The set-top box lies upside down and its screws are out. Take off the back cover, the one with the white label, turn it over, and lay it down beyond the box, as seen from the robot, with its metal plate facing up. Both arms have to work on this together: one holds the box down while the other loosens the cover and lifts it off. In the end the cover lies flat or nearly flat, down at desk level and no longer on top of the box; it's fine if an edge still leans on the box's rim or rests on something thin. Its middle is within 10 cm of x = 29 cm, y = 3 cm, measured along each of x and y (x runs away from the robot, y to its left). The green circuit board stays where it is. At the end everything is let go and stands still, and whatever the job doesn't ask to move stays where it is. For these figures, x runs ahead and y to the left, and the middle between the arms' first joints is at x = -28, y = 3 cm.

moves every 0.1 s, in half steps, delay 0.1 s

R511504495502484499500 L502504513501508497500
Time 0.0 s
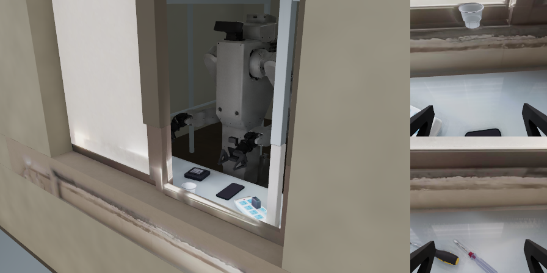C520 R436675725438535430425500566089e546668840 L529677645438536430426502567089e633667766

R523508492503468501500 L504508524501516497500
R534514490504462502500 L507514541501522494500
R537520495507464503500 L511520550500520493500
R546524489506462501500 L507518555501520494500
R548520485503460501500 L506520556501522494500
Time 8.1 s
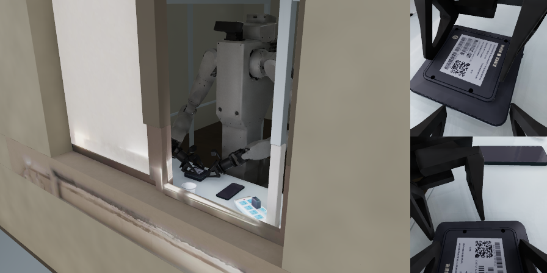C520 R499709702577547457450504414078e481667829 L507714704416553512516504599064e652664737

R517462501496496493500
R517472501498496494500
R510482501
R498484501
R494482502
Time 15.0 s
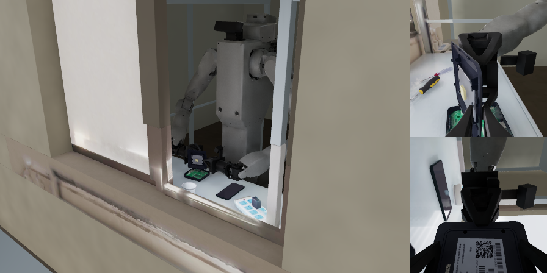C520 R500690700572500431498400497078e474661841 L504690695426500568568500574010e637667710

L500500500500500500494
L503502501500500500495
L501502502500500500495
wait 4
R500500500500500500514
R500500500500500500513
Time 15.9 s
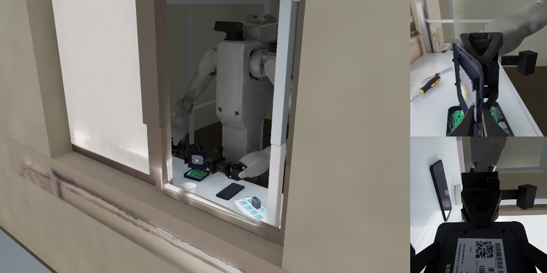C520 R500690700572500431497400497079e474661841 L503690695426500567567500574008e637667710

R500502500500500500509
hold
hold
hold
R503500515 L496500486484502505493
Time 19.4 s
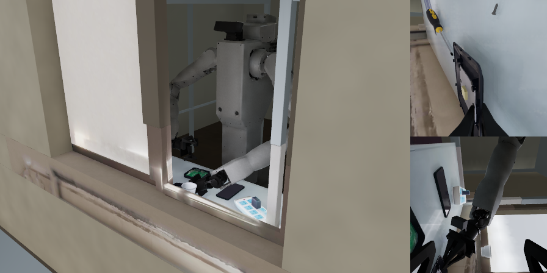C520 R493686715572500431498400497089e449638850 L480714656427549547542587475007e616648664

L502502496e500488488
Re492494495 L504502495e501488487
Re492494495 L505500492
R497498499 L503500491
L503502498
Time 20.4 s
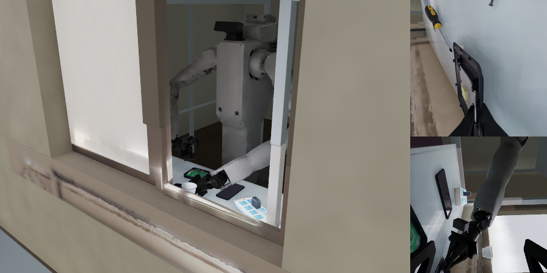C520 R494686716572500431497400497089e448637850 L480714655426549546542587475008e616647662

L498504501500500500512
L497502499500500500506e496484483
L508498495500500500506e506474477
L522494479
L536480464497498502507
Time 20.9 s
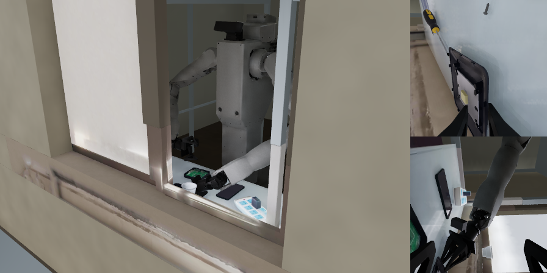C520 R494686716572500431497400497089e448637850 L481715655427550547543587474021e616644660

L546472465498500501506
L547452467500500500517e547452469
L545438470500500500514e550444467
L535434473498500501521
L520426468498498504515
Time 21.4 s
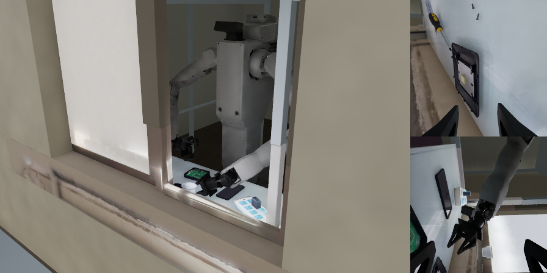C520 R494686716572500431497400497089e448637850 L493708649428551547544586474042e626636655

L508454483499500503508
L503486501
L497500507
L495498508e497494495
L497498507
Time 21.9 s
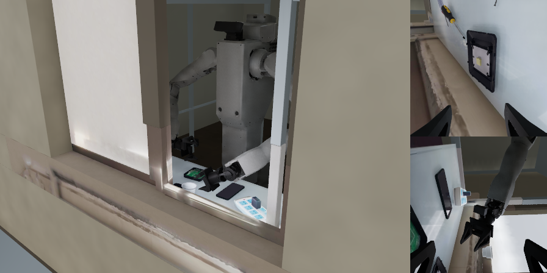C520 R494686716572500431497400497089e448637850 L494699645426550545543586474053e630631652

L498500504
L492490495
L496494498
hold
hold
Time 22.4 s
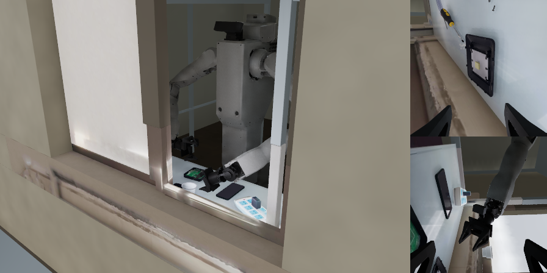C520 R494686716572500431497400497089e448637850 L494700646427550546543586474053e630631652

hold
hold
hold
hold
hold
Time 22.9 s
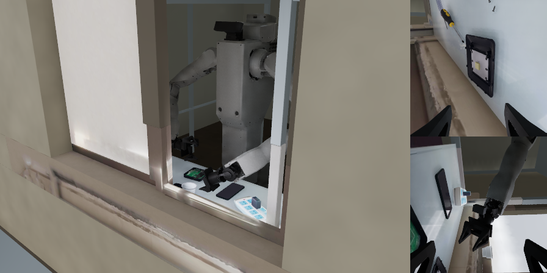C520 R494686716572500431497400497089e448637850 L494700646427550546543587474053e630631652

hold
hold
hold
hold
hold
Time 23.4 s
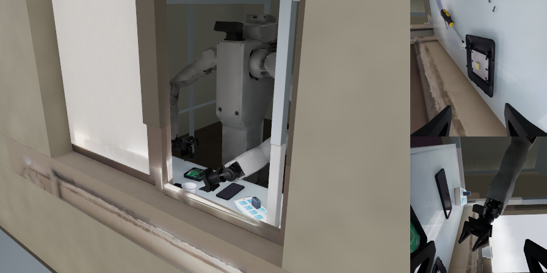C520 R494686716572500431497400497089e448637850 L494700646427550546543587474053e630631652

hold
hold
hold
hold
hold
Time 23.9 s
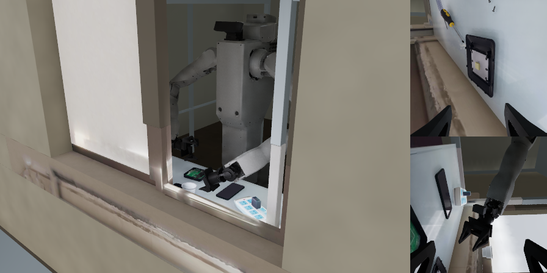C520 R494686716572500431497400497089e448637850 L494700646427550546543587474053e630631652

done
